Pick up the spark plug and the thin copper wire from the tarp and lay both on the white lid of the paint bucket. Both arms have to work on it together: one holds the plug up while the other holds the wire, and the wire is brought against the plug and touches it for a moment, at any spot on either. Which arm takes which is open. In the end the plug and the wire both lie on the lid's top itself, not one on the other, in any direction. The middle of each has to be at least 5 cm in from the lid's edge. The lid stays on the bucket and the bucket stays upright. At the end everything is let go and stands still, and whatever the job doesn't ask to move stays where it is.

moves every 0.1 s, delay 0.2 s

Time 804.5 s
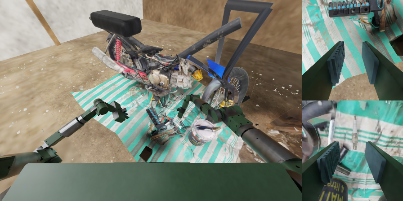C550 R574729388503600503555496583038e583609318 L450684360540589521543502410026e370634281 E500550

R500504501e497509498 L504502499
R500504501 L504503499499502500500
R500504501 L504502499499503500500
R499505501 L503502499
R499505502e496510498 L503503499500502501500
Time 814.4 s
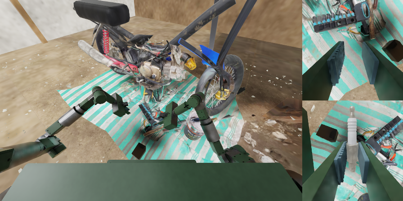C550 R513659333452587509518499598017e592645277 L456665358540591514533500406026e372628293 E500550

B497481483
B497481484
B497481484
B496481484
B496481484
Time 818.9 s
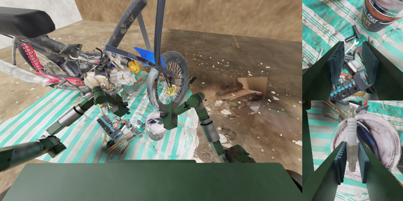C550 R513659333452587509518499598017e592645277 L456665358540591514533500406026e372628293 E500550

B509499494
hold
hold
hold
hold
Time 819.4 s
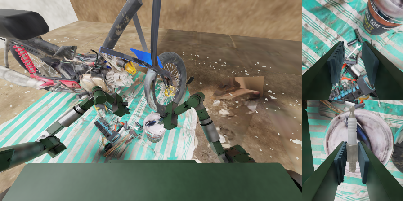C550 R513659333452587509518499598017e592645277 L456665358540591514533500406026e372628293 E500550

L501502502e502501501
L504507511e507502502
L508515521501499499500e515504503
L511521529502498498500e521506504
L512527534e527506505
L515534536501498499500e533506507
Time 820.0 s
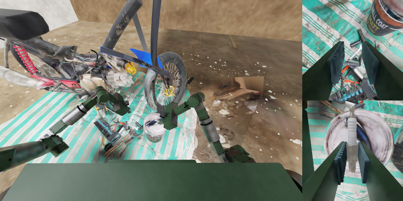C550 R513659333452587509518499598017e592645277 L458671366541590515534500406026e378629295 E500550

L517539534e536506506
L517544530e538505506
L517547523e539503505
L520548515500501500500e539502504
L521548507499503500500e538500503
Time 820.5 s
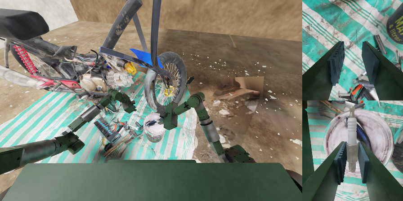C550 R513659334452587509518499598017e592645277 L465693383541590517536501407026e395631297 E500550

L520543500498503501500e535498503
L520539495498503501500e532498502
L518532492499504501500e526498500
L513524492e519499500
L507514494499501500500e510500500
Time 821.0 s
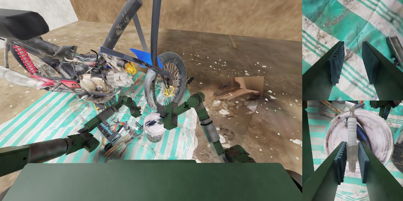C550 R513659334452587509518499598017e592645277 L474715383540591512530500405026e412631299 E500550

L504505497e504499500
L501502499
hold
hold
hold
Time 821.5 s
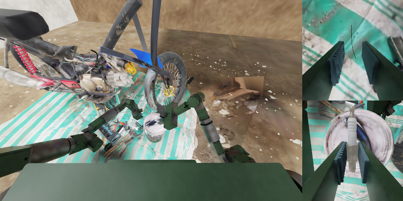C550 R513659334452587509518499598017e592645277 L476719382540591512529499404026e416631299 E500550

L501503500500501500487
L502506501501501500487
L502507501500500500495
L502507500
L502505501
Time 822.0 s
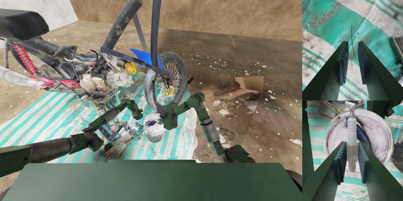C550 R513659334452587509518499598017e592645277 L477721382540591511529499404014e417630300 E500550

L502505501
L501505500
L501504500
L501504500
L502504501
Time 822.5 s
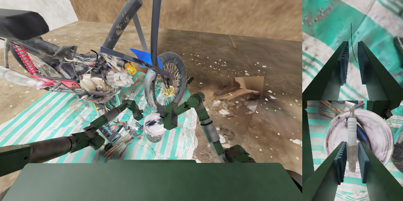C550 R513659334452587509518499598017e592645277 L477723382540591511529499404014e418628301 E500550

L502504501501500501500
L501503500
L500503500
L501504500
L501504500
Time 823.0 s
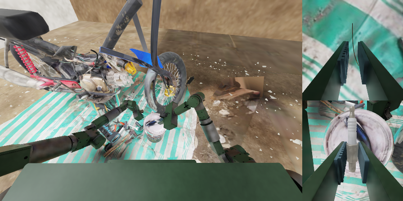C550 R513659334452587509518499598017e592645277 L478725383540591512529500404014e420628302 E500550

L501503501
L501503500e499496505
L501504500
L500504501
hold
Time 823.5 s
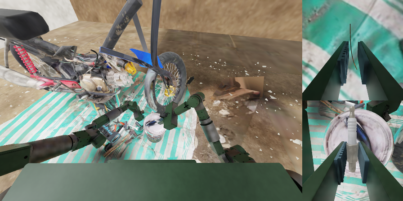C550 R513659334452587509518499598017e592645277 L480726382540591512528500404014e421626303 E500550

hold
L499501500500500500487
L499501500500500500487
hold
hold
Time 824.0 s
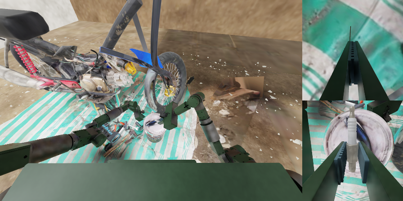C550 R513659334452587509518499598017e592645277 L480726383540591513529501404001e421626304 E500550

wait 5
L500498500
L500496500
L501493500
L500491500
L499489500
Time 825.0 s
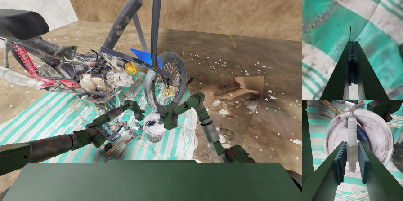C550 R513659334452587509518499598017e592645277 L481724383541590513529501404001e420626303 E500550

L499489500
L499489499
L500489500
L499494500
L500499500
